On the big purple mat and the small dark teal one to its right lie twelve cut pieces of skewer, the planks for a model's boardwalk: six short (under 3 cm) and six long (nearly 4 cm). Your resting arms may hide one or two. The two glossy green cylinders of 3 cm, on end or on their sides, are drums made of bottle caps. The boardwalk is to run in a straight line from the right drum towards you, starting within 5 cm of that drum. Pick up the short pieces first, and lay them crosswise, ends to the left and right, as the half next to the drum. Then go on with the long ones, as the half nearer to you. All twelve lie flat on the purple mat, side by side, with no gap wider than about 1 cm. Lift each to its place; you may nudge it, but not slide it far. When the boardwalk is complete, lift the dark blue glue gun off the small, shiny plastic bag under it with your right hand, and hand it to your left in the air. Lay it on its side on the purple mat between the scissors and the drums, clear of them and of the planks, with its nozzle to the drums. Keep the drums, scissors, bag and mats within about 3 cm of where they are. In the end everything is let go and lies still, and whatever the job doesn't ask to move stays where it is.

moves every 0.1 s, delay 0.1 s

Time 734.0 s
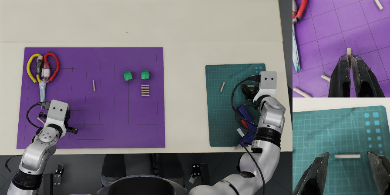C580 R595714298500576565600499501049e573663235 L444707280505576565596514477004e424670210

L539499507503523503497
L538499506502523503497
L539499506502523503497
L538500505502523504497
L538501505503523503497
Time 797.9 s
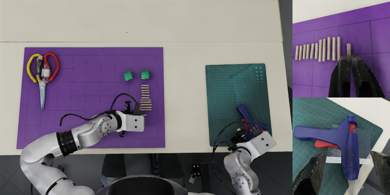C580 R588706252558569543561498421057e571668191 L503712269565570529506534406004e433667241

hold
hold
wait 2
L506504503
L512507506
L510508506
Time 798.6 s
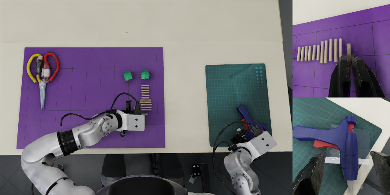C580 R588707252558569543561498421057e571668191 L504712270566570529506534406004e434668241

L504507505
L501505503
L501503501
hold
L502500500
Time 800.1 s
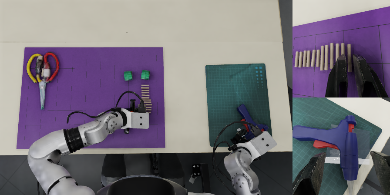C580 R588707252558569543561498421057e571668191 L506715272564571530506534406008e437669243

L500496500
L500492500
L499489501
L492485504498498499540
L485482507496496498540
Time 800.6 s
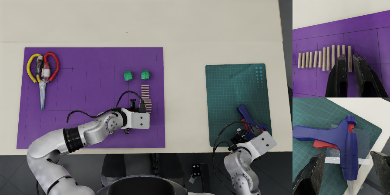C580 R588707252558569543561498421057e571668191 L506712272564571529505534406015e436668243

L471476513493492497530
L464471517491491496512
L459467519490489494500
L458467520490489493500
L461469519491489494500
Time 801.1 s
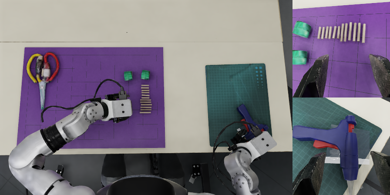C580 R588707252558569543561498421057e571668191 L492702278562573528518522404052e429660240

L465472518493490494500
L470476516494491495500
L470478515495491495500
L472479515495492495500
L474482513496493495500
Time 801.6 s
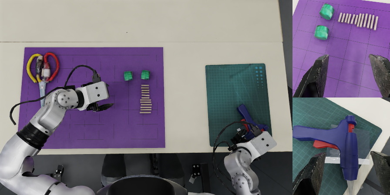C580 R588707252558569543561498421057e571668191 L478692285563572528532509406052e425653237

L480485512497494496500
L482487510498494497500
L484489509499495498500
L485491508499495498500
L487491507500496498500
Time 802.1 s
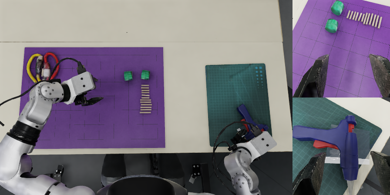C580 R588707252558569543561498421057e571668191 L471687288564572528538503407052e425651237

L488491507500496498500
L489491506500496498500
L489491507500496498500
L490491506500497498500
L492493506500497499500
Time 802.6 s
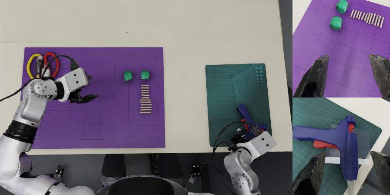C580 R588707252558569543561498421057e571668191 L468686290564571529541500409052e425651237

L495495504
L496496503
L496497503
L496496503
L496496503
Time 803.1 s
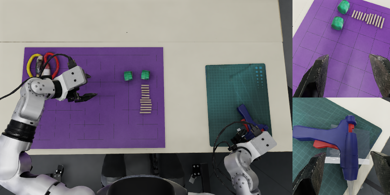C580 R588707252558569542561498421057e571668191 L467685291564571529542499409052e425650237

L497497502
L497498502
L498499501
hold
hold
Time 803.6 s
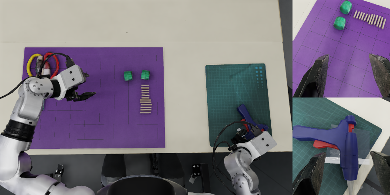C580 R588707252558569542561498421057e571668191 L466684291564571530543499410052e425650237

hold
R502508500500500500494
R503516500500499501494
R504520500
R504517501
R502513501
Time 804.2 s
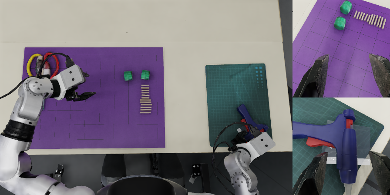C580 R590711251557570542561498421052e570670190 L466684291564571530543500410052e425650237

R501510500
R500506501
R500504501
R499502501
hold
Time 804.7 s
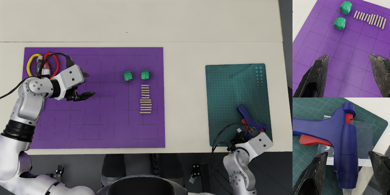C580 R590715251558570542561498421052e569671191 L466684291564571530543500410052e425650237

hold
hold
R499500502501500500461
R499500501501500500461
R500500501500500500475
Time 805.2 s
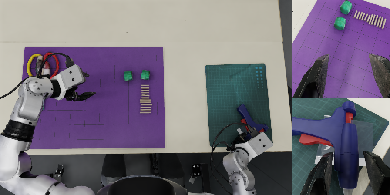C580 R590715251558570542561498421032e569671191 L466684291564571530543500410052e425650237

R500500500500500500489
R500500500500500500489
R500500500500500500489
R500496500
R500493500
R500484501
R501477501
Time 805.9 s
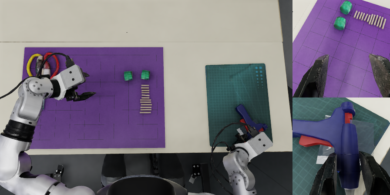C580 R590714252557570542561498421025e569671191 L466684291564571530543500410052e425650237

R500472501
R499470502
R499478502
R499489502
R500496500
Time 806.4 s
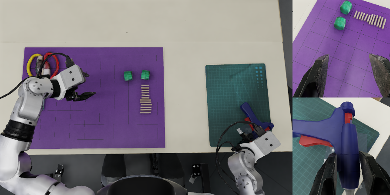C580 R590705252557570543561498421025e572666190 L466684291564571530543500410052e425650237

R501497501
R501497501
R501498501
hold
hold
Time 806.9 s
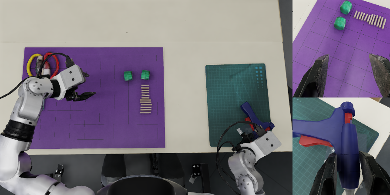C580 R590704252557570543561499421025e572666191 L466684291564571530543500410052e425650237

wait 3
R490498506500496500490
R481496512500492500490
R470496518500487500490
R464496520499486500490
R462496520499485500490
R462497520499485501490
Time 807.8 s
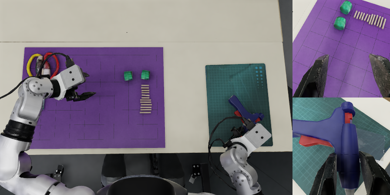C580 R581701259551569551572499430025e574667195 L466684291564571530543500410052e425650237

R462498518498485501490
R466499516498486501490
R465500515498486500490
R464500516498485500490
R470499513498488500490
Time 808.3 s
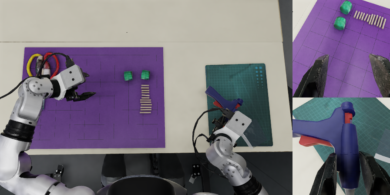C580 R566699268540568561585499447025e575670206 L466684291564571530543500410052e425650237

R469501511497487500490
R465500513498486500490
R469500512498488501490
R469502511497488500490e497500525
R467502512497486500490e496499527
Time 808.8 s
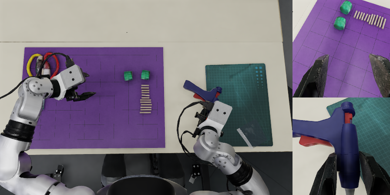C580 R553697274527569567593498464025e573673217 L466684291564571530543500410052e425650237

R468501512499487500490
R468503511498487500490
R464502512498485500490
R465500513499485500490
R464502511498485499490e489497526
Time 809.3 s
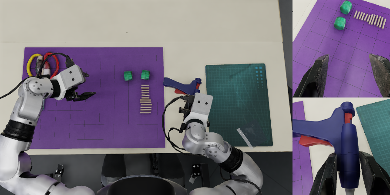C580 R540696281513569571599499483025e570674228 L466684291564571530543500410052e425650237

R462502512499484499490e488495527
R463502511499485500490
R462503509498484500490
R460501510499483499490
R463500509499484499490
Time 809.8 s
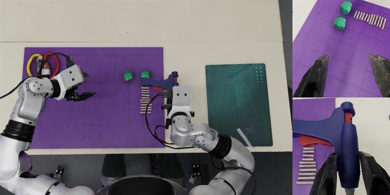C580 R525696286498569572600498505025e564673239 L466684291564571530543500410052e425650237

R463502509499484499490
R461501509500484499490
R463500508500485500490
R464500509501485499490
R464500509501485499490
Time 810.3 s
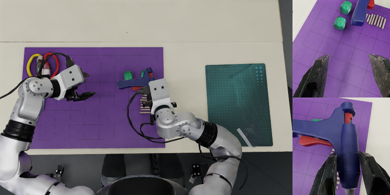C580 R509697290481571568596499528025e556672247 L466684291564571530543500410052e425650237

R464499508501485499490
R478499506501490499490
R482498505502492499490e485502505
R481497504502492500490e485504504
R480495505502492501490
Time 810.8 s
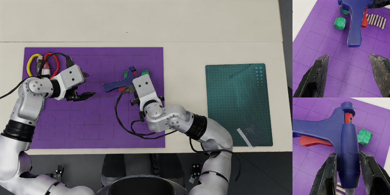C580 R498698292470571564590499543025e550671251 L466684291564571530543500410052e425650237

R486496506502494499490
R486494505502495500490
R486494504502495500490
R487495503502495500490
R486495503502495500490e488502502
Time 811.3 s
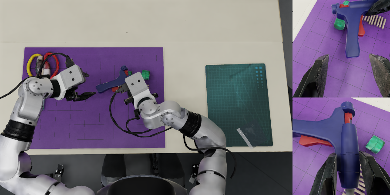C580 R494698293466571562587499549025e546672252 L466684291564571530543500410052e425650237

R486495503502495500490e487502502
R489494503502496501490
R496494504
R495494502
R495494502
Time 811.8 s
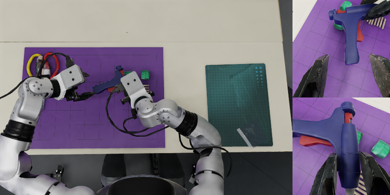C580 R491699294464571561585498553025e544673252 L466684291564571530543500410052e425650237

R495494502
R495494501
R495495501
R497496501
R498498500
